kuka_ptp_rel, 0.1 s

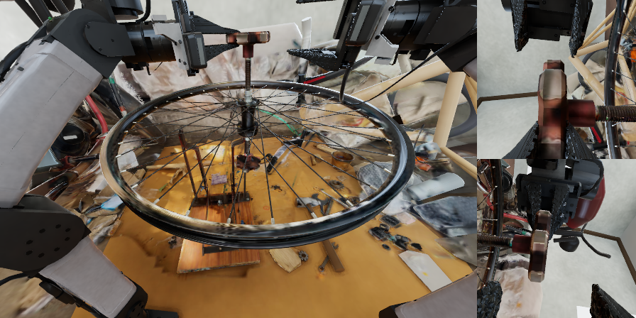R joints 13 86 123 -28 -71 -94, 251 -69 603, 11 99 5, -22 -3 97, 62. L joints -20 90 129 -37 58 96, 266 44 598, 22 -98 2, 14 2 -99, 16. Camera -85 6 556, 85 9 -52, 8 -100 -4

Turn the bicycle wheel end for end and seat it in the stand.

R: PTP_REL {A1 1.37, A2 0.31, A3 0.12, A4 -0.08, A5 1.53, A6 0.06}
R: GRIP(60.8)
L: GRIP(0.0)
